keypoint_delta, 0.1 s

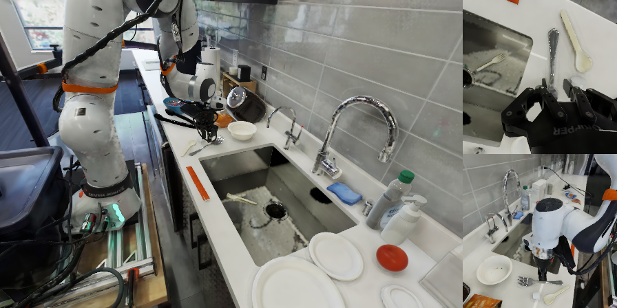R -92 561 939, -1 100 0, -69 -1 72, 41. Camera 787, 3 57 82, 100 -5 0

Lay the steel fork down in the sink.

R501500501499500504505500497
